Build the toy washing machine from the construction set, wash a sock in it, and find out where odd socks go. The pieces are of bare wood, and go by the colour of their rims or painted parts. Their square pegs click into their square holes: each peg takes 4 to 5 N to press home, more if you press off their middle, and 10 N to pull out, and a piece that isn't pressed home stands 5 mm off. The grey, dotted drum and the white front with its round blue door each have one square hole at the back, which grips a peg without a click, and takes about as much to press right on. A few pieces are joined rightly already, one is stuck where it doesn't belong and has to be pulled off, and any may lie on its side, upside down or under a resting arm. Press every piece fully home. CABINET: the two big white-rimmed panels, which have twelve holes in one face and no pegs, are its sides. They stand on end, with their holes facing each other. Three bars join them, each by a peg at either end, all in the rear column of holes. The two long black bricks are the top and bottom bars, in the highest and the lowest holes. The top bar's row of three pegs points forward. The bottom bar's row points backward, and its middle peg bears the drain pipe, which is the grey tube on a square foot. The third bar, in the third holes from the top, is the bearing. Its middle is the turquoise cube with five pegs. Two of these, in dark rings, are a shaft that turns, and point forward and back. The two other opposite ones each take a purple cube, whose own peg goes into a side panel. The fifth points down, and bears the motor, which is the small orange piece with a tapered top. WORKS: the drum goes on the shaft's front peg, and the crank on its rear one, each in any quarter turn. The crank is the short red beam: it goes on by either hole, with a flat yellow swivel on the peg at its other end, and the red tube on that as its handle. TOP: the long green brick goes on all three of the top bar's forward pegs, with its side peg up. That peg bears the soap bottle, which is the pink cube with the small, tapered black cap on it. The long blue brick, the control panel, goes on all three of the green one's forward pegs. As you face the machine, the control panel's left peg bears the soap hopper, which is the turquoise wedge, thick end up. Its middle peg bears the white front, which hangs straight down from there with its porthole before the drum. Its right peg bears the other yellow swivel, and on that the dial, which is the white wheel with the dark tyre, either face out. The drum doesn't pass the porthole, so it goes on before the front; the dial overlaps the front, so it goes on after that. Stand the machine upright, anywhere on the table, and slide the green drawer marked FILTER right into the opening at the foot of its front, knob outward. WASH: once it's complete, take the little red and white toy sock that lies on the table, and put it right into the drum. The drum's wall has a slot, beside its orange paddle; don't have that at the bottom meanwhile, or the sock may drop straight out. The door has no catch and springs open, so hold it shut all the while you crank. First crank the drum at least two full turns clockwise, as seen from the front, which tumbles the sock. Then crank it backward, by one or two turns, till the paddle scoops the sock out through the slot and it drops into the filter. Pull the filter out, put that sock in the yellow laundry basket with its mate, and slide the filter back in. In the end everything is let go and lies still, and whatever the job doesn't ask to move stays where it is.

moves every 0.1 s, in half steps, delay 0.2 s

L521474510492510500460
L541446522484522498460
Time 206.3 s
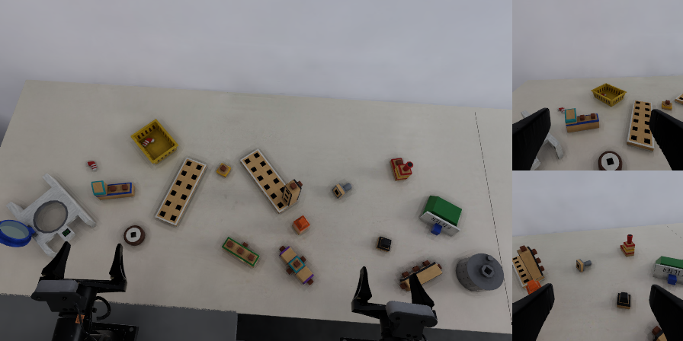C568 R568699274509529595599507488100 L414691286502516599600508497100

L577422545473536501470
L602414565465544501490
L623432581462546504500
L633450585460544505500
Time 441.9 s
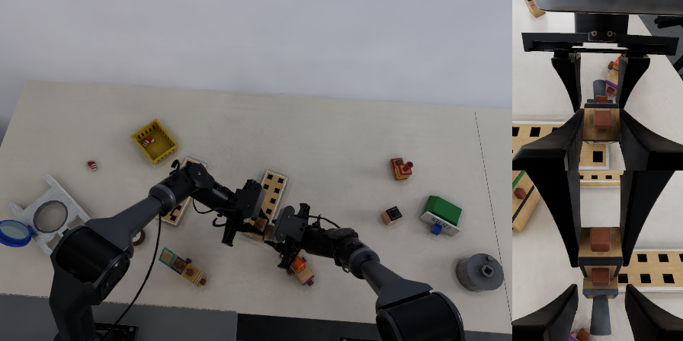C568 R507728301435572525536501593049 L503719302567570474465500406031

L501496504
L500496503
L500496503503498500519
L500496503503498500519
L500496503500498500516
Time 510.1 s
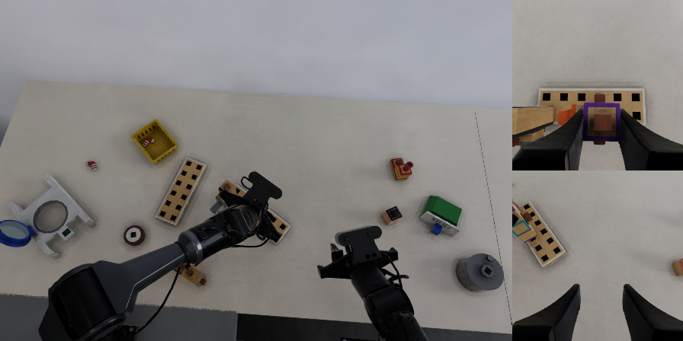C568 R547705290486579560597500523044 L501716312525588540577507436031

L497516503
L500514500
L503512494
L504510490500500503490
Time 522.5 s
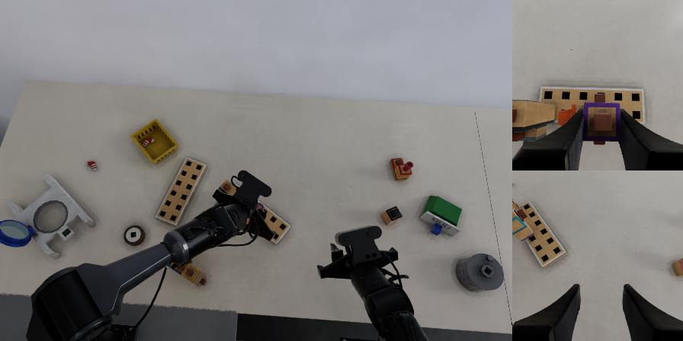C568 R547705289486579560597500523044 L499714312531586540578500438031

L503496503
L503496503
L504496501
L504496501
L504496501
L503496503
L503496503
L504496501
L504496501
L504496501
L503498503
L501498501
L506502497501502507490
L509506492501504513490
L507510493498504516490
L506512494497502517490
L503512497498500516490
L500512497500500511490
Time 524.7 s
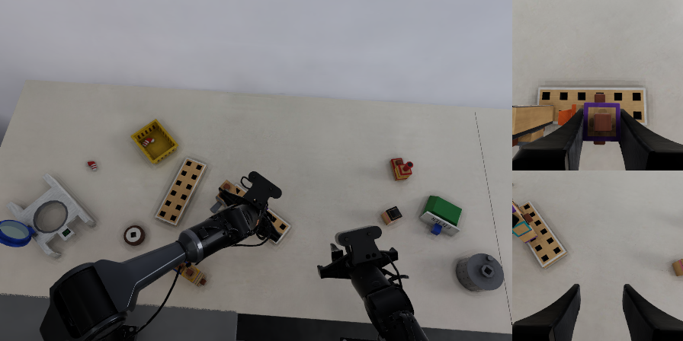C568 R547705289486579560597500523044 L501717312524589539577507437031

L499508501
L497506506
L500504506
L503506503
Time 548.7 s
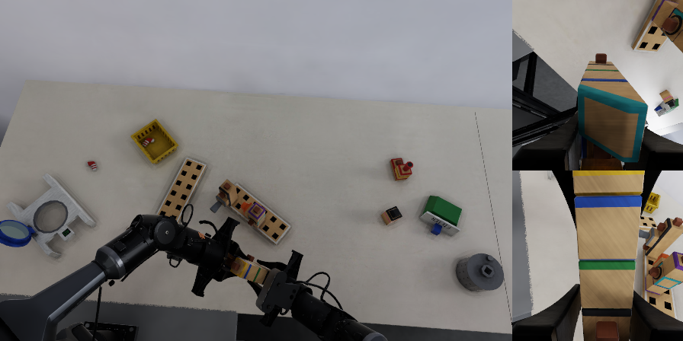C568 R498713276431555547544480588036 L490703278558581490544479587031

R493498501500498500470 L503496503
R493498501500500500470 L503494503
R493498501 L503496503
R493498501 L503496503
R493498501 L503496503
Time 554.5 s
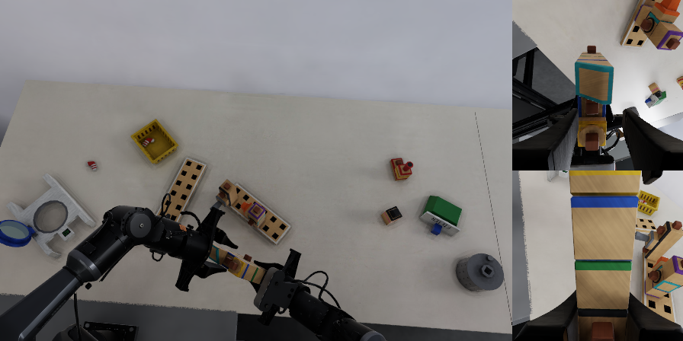C568 R496713276431554547544480588031 L484691280561579493542476588044

R501504499 L489502494
R501504499 L490504496
R501504499 L492504497
R501504499 L492504497
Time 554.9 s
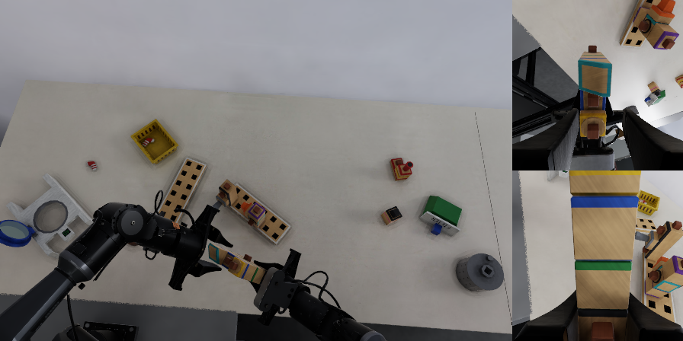C568 R496713276431554547544480588031 L482689280561579492542476588044

R501504499 L493504496
R501504499 L492504497
R501504499 L492504497
R501504499 L492504497
L493504496
L493504496
L494504497
L494502497
L494502497
L496502499
hold
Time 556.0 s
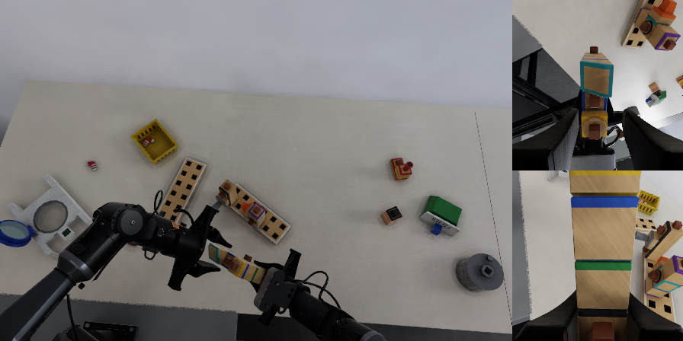C568 R496713276431555547544480588031 L481689280560580492543477587044

hold
hold
hold
hold
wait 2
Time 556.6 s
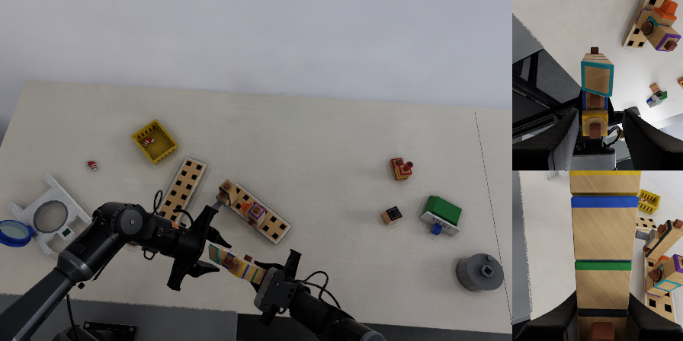C568 R496713276431555547544480588031 L481689280560580491543477587044

hold
L493498510514504500500
L486496520525508500500
L473500529540514503500
L466506533547518508500
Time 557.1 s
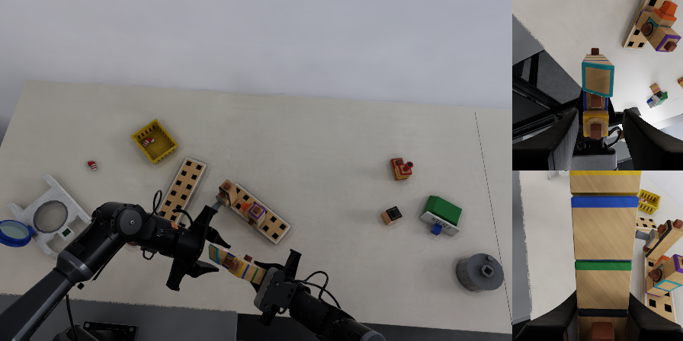C568 R496713276431555547544480588031 L480689280559580492544476587044

L457512539554524512500
L451512542559526515500
L446512544565532521500
L441512546568534524500
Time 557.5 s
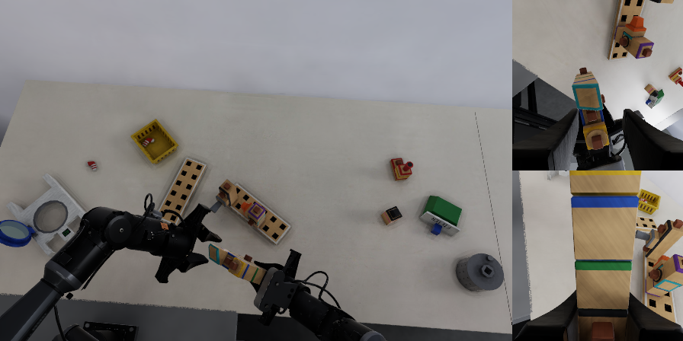C568 R496713276431555547544480588031 L475689285556583506554458573044

L437514544567536529500
L434514541566538531500
L433518534563540536500
L433522532560542539500
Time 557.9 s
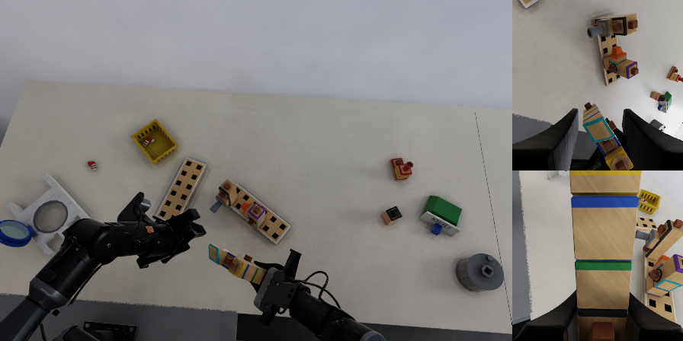C568 R496713276431555547544480588031 L465691291548584525571446544044

L432530524556542543500
L430534520553544546500
L432538513550544549500
L435538510546546550500
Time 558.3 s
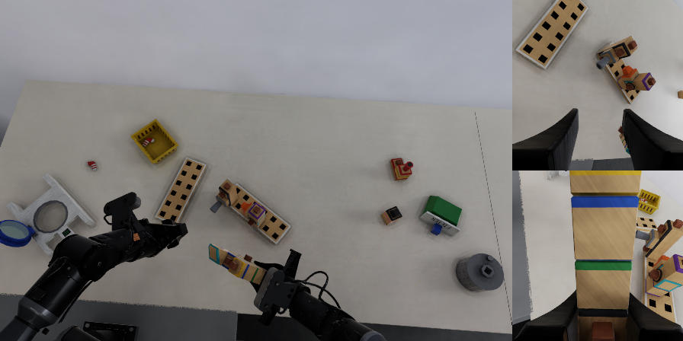C568 R496713276431555547544480588031 L454695294538583540588454510044

L443536508540544547500
L449532505536542543500
L460526502531536537500
L466522502528534534500
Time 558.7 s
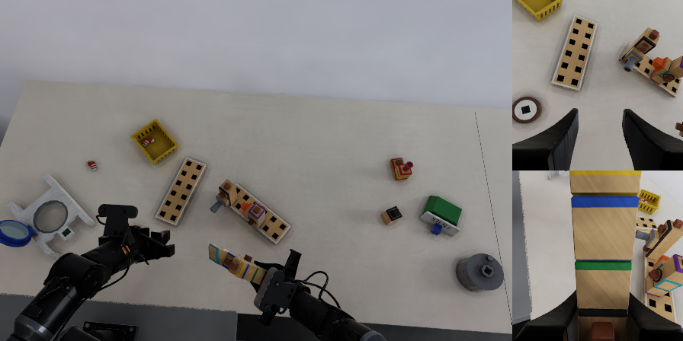C568 R496713276431555547544480588031 L443702295528582550596480480044

R497474503503500509490 L482512504518522521500
R491450506508502517490 L491504506511514511500
R498422507511504526490 L500498506507506504500
R507402507512508530490 L501498504507504502500
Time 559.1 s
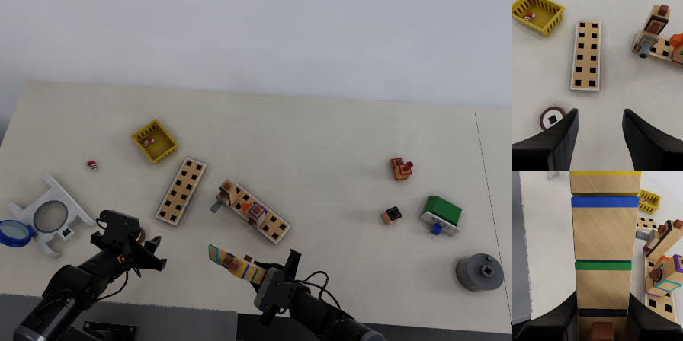C568 R496712276430554547544480588031 L438705294523580555593498464044

R516380502514508537490 L501498504
R525370498514510540490 L501498504
R534364495509512544490 L503498503
R540364492505514545490 L504498504
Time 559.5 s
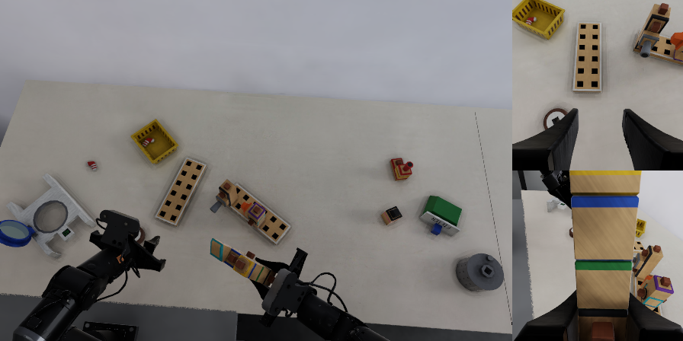C568 R497698276424539552550483585031 L437705294522580556593500462044

R532406505484520535490 L504498504
R524448519466522522490 L503500503
R515492530453524509490 L503500503
R511514531448526503490 L503500503
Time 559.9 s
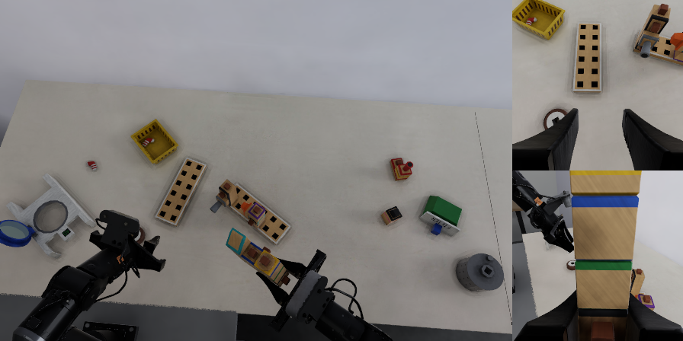C568 R502681275422525558559496581031 L437705294523580556593500462044

R508526531448526501490 L503498503
R508534531446528499490 L501498504
R509536530448530498490 L501498504
R509534527449532496490 L503500503
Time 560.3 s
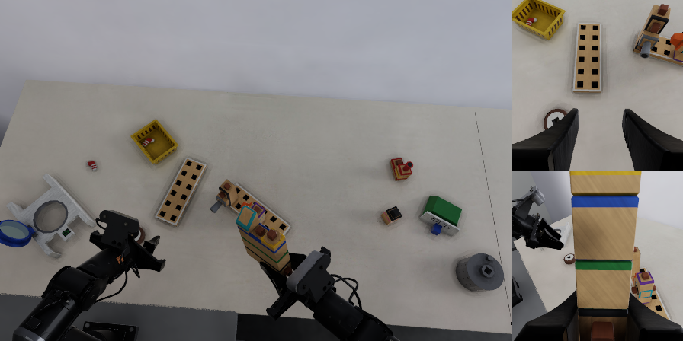C568 R504684279430541559570519569031 L438705294523579556593500462044

R512534524452534496490 L503500503
R518530524455534494490
R522530523456534492490
R522530520456536492490
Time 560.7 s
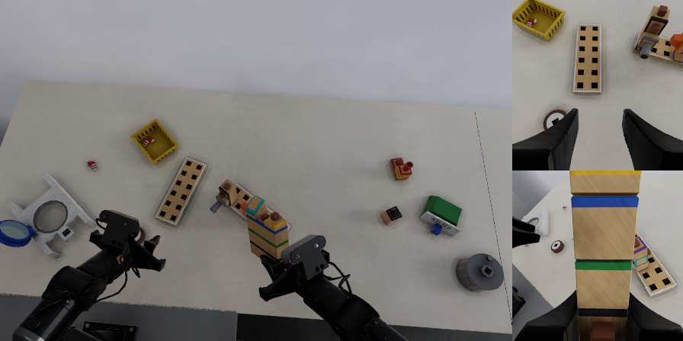C568 R505693282442561554581535547031 L438705295523579557593500462044

R521528516456538492490
R521528513456540492490
R525526512459540492490
R530524510461540491490
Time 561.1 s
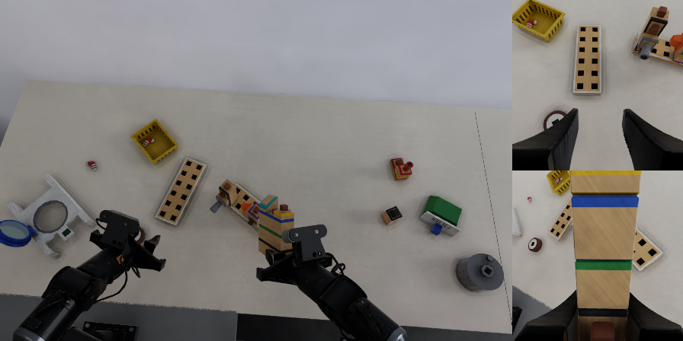C568 R509699284456577546590540519031 L438705295523579557592501462044

R530522508459542489490
R528520506459544489490
R527520505461546488490
R525518506462546487490
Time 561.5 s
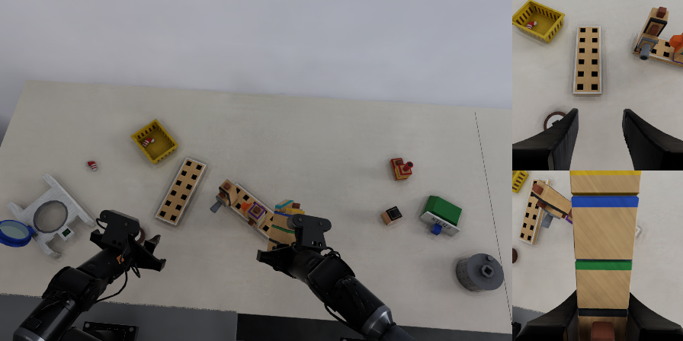C568 R513704285470589535593535490031 L438705295523579557592501461044

R517520517461546485490
R511522528461546482490
R494536554462542481490
R479550570465540481490
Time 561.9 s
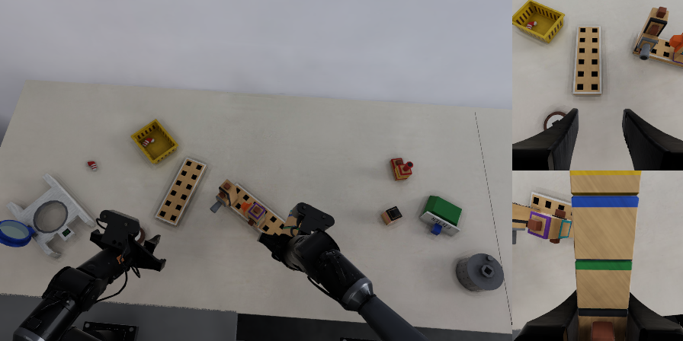C568 R515708287484597521589523460031 L438705295523579557592501461044

R476558568472532483490
R482560556478528486490
R495536530485518490490
R505512511492510494490
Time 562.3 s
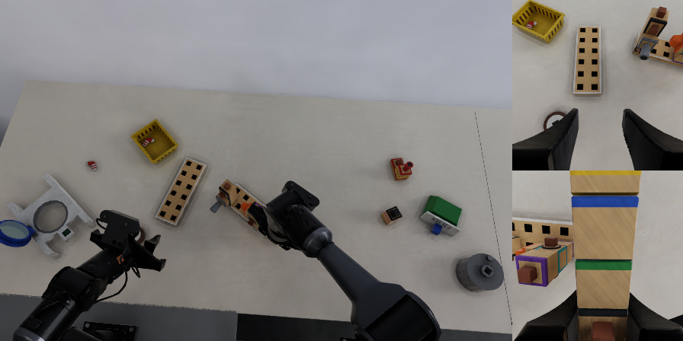C568 R510717298496600506581507441031 L438705295523579557592501461044

R510496502494504497490
R510492499
R510492499
R510494499
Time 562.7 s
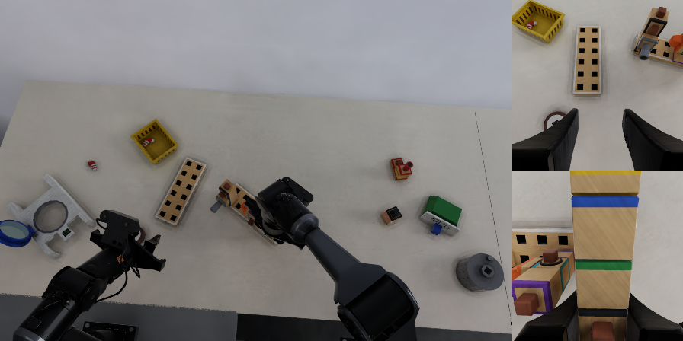C568 R509721301499600503578502437031 L438705295523579557592501462044

R510494499
R510492499
R510492499
R509494497
R507496499
R507496499
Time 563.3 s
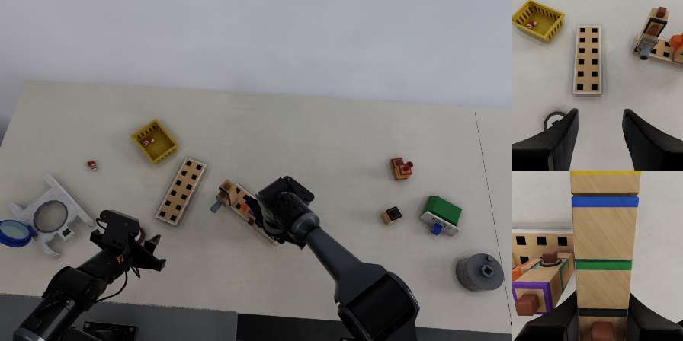C568 R509721301499600502577502437031 L438705295523579557592501462044

R506496497
R506496497
R506496497
R506496497
R506496497
R506496500
R503496500
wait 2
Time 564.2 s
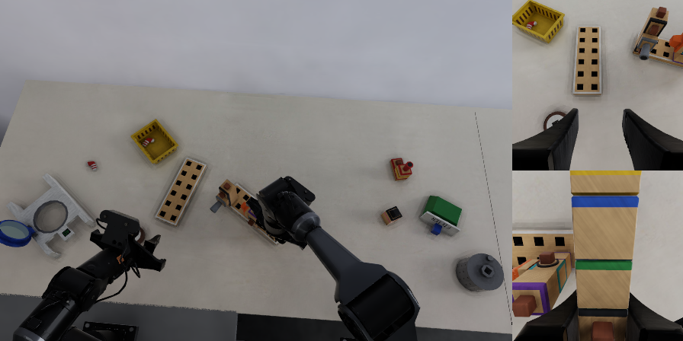C568 R510720301500600501577501436031 L438705295523579557592501462044

hold
R501504501
R504510501501498499490
R504512501
R504514501
R504518501
R504518501
R503516500
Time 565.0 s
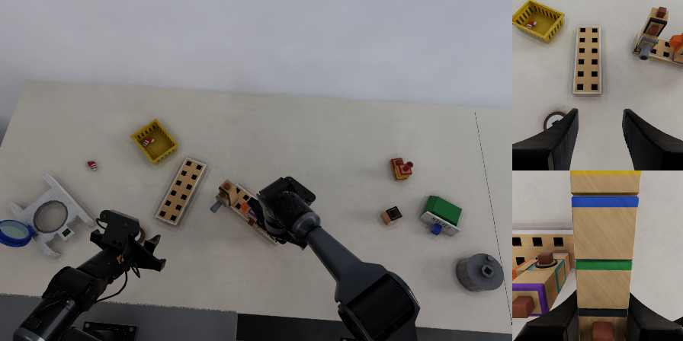C568 R510721300500600500577500436031 L438705295523579557592501462044

R504514499
R504512499
R504512499
R503510500
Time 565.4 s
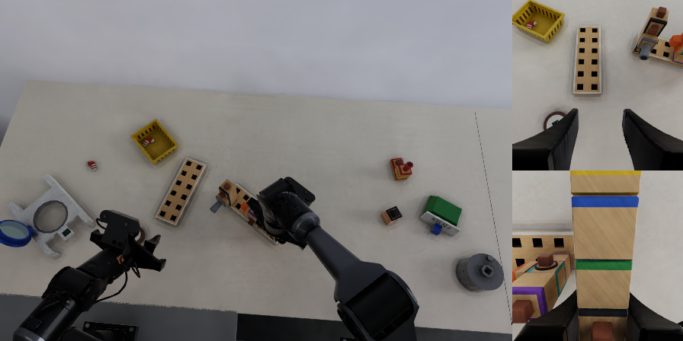C568 R510722301500600501577501436031 L438705295523579557592501462044

R503510500
R503510500
R503508500
R503508500
R504506499
R504506499
R504506499
R503506500
R503506500
R503506500
R503506500
R503506500
R503506500
R503504500
R503502500
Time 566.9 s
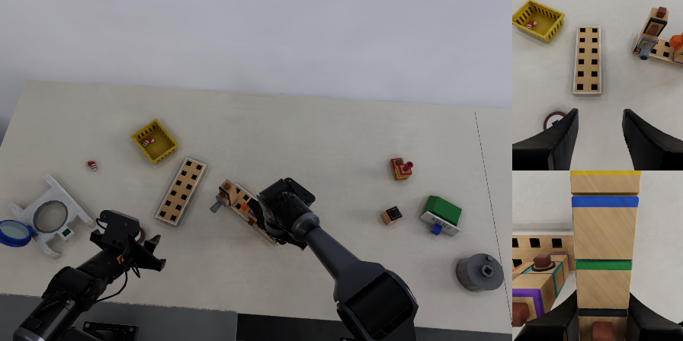C568 R510723301500600501577500436031 L438705295523579557592501462044

hold
hold
R501502499503496497490
R500502497503494497490
R499502499501494499490
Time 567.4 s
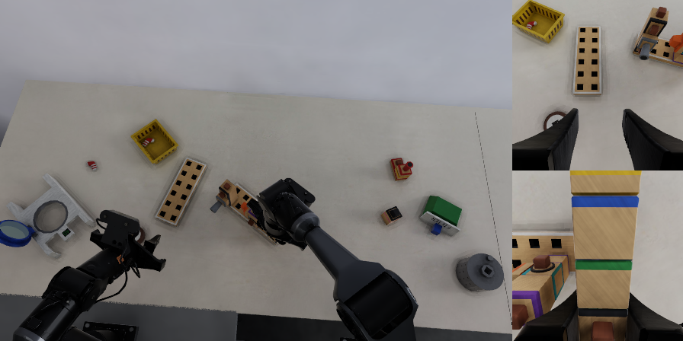C568 R510723301500600501577500436031 L438705295523579557592501462044

R496502499
R496500499
R496502499
R497502497
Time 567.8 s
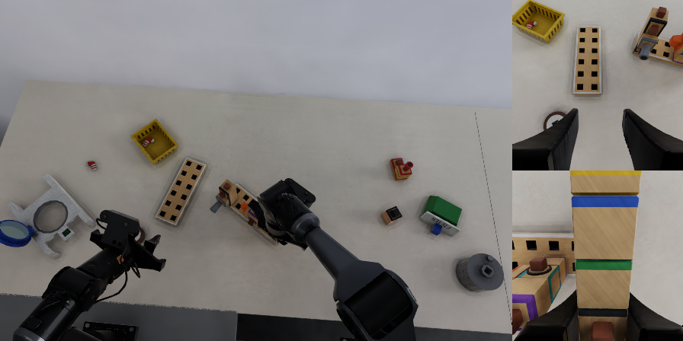C568 R511724301501600501578500437031 L438705295523579557592501462044

R497504497
R497504497
R497506497
R496506499
R496508499
R496508499
R496508499
R496508499
R496508499
R497508497
R497506497
R497506497
R497508497
R497492500500502500490
R499476501500504503490
R499466501
R496456501
R494458500
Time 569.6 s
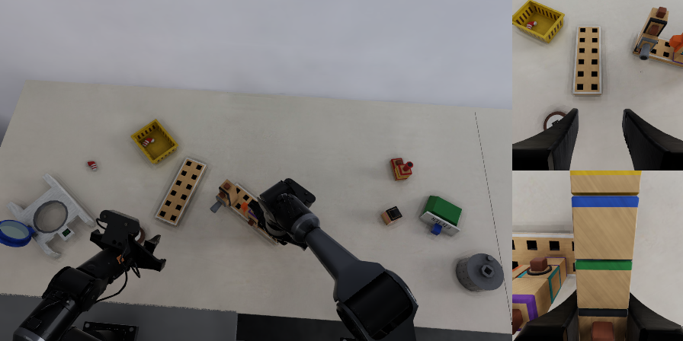C568 R511724301501600502578500438031 L438705295523579557592501462044

R496466499
R496478499
R496488499
R496492499
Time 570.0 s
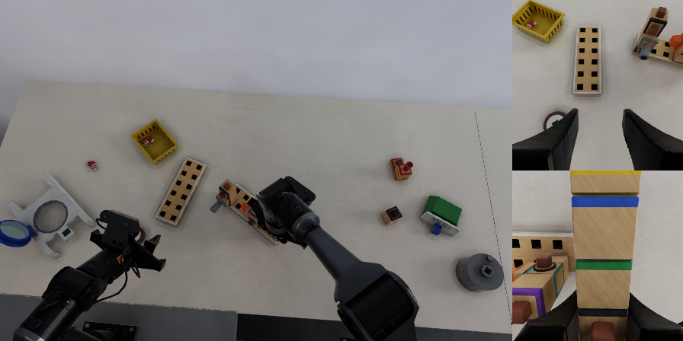C568 R511722301501600501578500438031 L438705295523579557592501462044

R494490500
R496490499
R496488499
R496488499
R497488497
R496488499
R496488499
R496488499
R496488499
R496488499
R496488499
R496490499
R497490500
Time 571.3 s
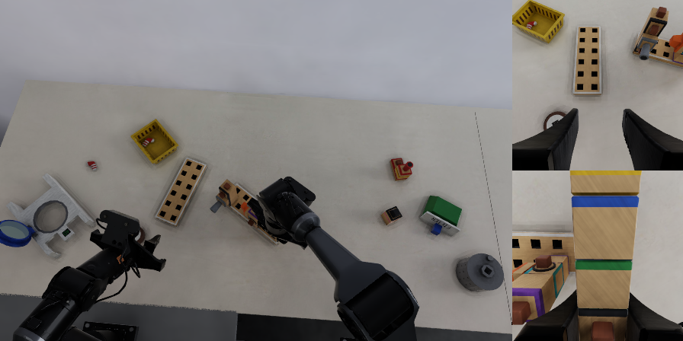C568 R511722301501600501578500437031 L438705295523579557592501462044

R497492500
R497492500
R499492501
R499492501
R497492500
R497492500
R497492500
R497492500
R497492500
R499494501
R499496501
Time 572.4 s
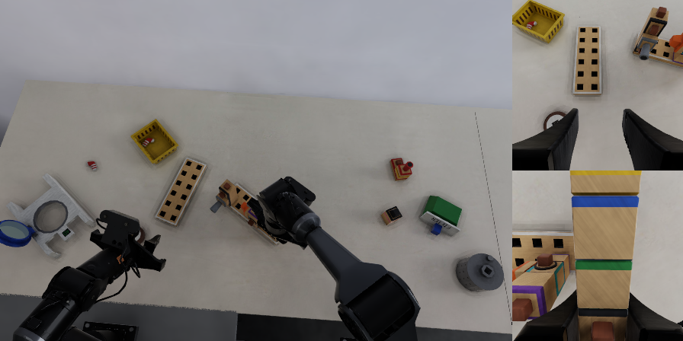C568 R511721301501600502578501437031 L438705295523579557592501462044

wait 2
R500502500
R501508499499502499490
R501512499
R500514500
R500516500
R500516500
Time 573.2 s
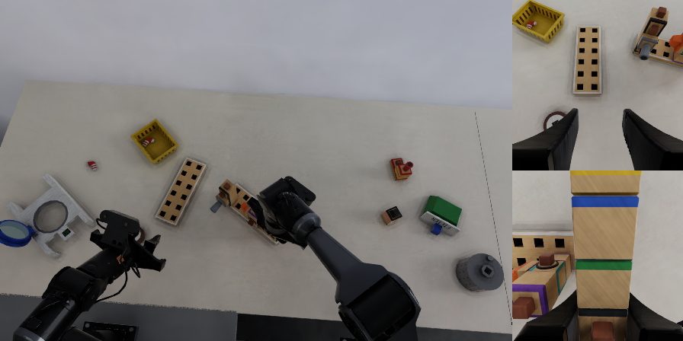C568 R510721301500600502578501437031 L438705295523579557592501462044

R501516499
R503518497
R503518497
R503516497
R503516494
R503518494
R503516497
R504516496
R504516496
R501516496
R503516497
R503516497
R503516497
R503516497
R503516497
R501514496
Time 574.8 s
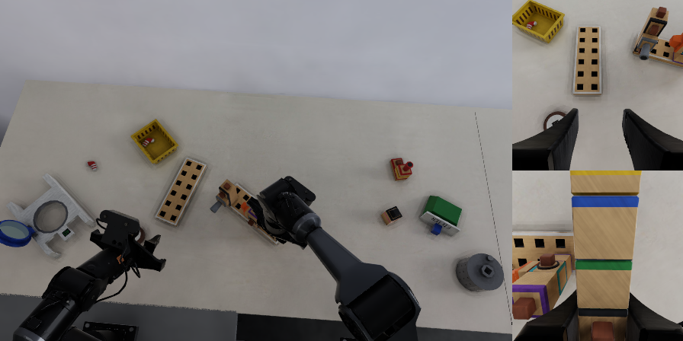C568 R510721301500600502577501437031 L438705295523579557592501462044

R501510496
R501504499
hold
hold
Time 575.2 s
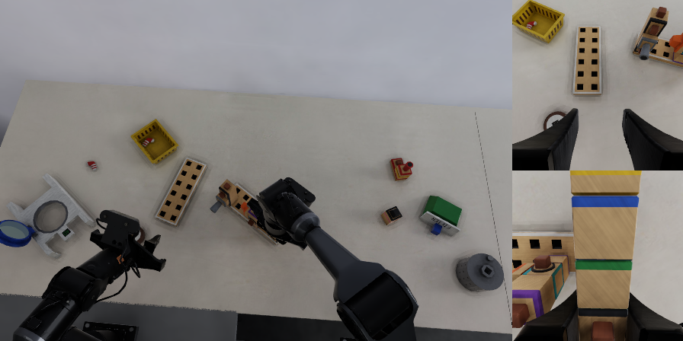C568 R511723301501600501577500436031 L438705295523579557592501462044

R500506497500498500490
R497508497500496500490
R499508496
R499506496
R500506497
R499504499
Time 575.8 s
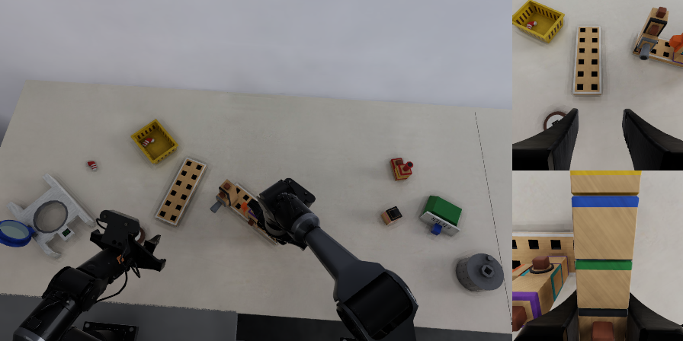C568 R511723301501600501577500437031 L438705295523579557592501462044

R499504499
R499504499
R499506499
R500506497
R500508497
R500510497
R500510497
R500508497
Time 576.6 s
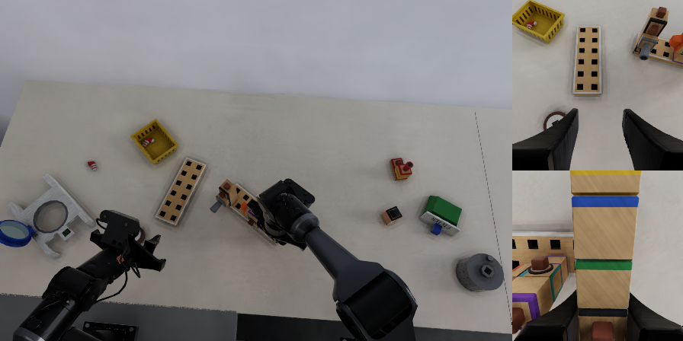C568 R511724301500600501577501437031 L438705295523579557592501462044

R501504499
hold
hold
R503510494499498499490
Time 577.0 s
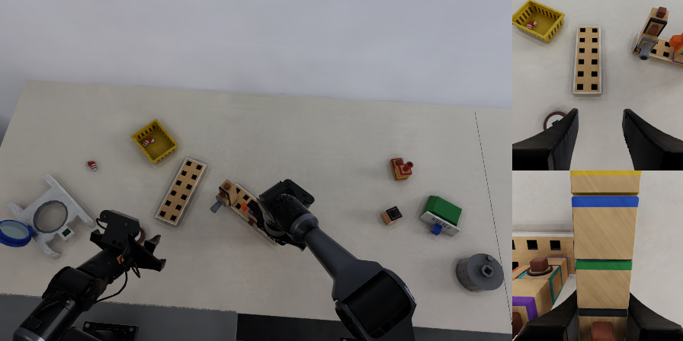C568 R510725301500600502577501437031 L438705295523579557592501462044

R504520490496500496490
R504518490
R506524489493500496490
R509528486492498494490
R510532485492498494490
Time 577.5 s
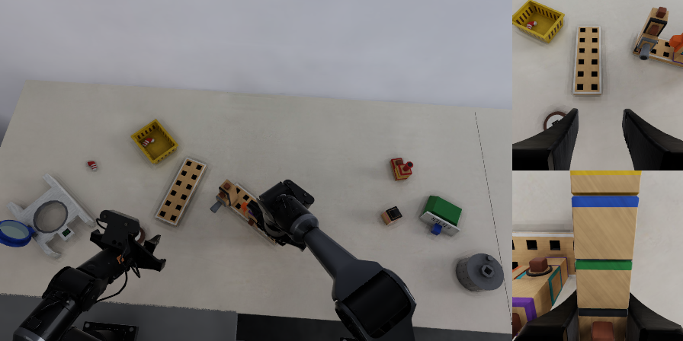C568 R510725301500600502577501437031 L438705295523579557592501462044

R510534482490500493490
R512536480490500493490
R513538479489500491490
R513540479489498491490
